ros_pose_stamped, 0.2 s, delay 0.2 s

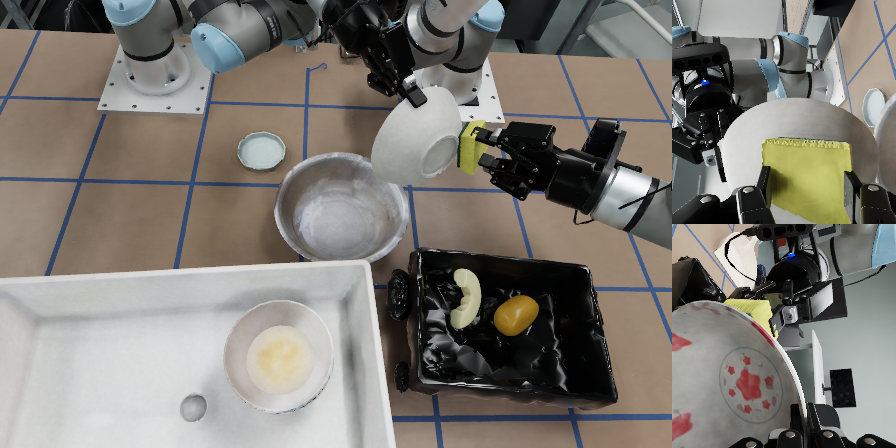R 426 157 377, 77 58 -26, 30 3 95, 6. L 453 259 317, -54 -82 -17, 3 19 -98, 47. Camera 870 18 798, -50 6 -86, 1 100 6
right_pose: {position: {x: 0.4260, y: 0.1574, z: 0.3765}, orientation: {x: 0.412, y: 0.679, z: 0.563, w: 0.229}}
right_gripper: {position: 0.0060}
left_pose: {position: {x: 0.4534, y: 0.2588, z: 0.3168}, orientation: {x: -0.191, y: -0.742, z: 0.607, w: 0.210}}
left_gripper: {position: 0.0468}

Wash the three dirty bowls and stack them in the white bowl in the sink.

right_pose: {position: {x: 0.4297, y: 0.1516, z: 0.3769}, orientation: {x: 0.489, y: 0.636, z: 0.538, w: 0.257}}
right_gripper: {position: 0.0000}
left_pose: {position: {x: 0.4281, y: 0.2649, z: 0.3167}, orientation: {x: -0.191, y: -0.742, z: 0.607, w: 0.209}}
left_gripper: {position: 0.0071}
